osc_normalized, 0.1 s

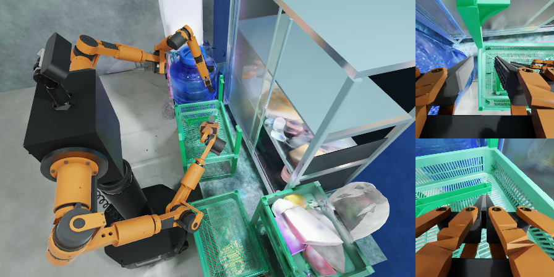R 520 198 230, 33 71 -62, 91 -42 0, 0. L 537 318 373, 29 -2 -96, -9 -100 0, 38. Camera 271 -599 1195, 16 58 -80, 96 -27 0

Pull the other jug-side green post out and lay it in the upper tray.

[0.000, 0.000, 0.000, 0.000, 0.000, 0.000, 0.98, 0.034, 0.024, 0.032, 0.000, -0.013, -0.004, -0.11]
